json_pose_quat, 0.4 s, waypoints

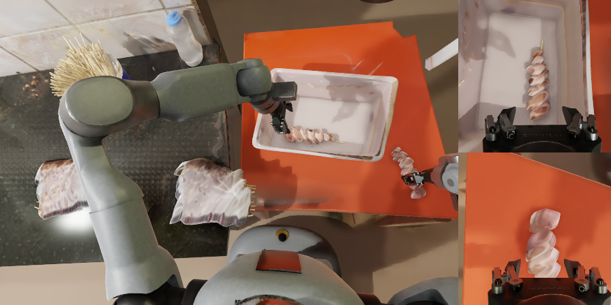R 344 -427 -96, 19 4 -98, -28 96 -1, 64. L 478 -26 66, 2 -34 -94, -99 9 -5, 71. Camera 137 -8 973, 25 18 -95, 5 -98 -17
{"right": {"position": [0.344, -0.427, -0.096], "rotation": [0.096, -0.144, 0.985, 0.009], "gripper": 0.064}, "left": {"position": [0.478, -0.026, 0.066], "rotation": [0.109, 0.662, -0.729, 0.133], "gripper": 0.071}}

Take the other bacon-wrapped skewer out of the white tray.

{"right": {"position": [0.345, -0.424, -0.060], "rotation": [0.098, -0.144, 0.985, 0.011], "gripper": 0.065}, "left": {"position": [0.479, -0.047, 0.023], "rotation": [0.116, 0.664, -0.727, 0.129], "gripper": 0.070}}
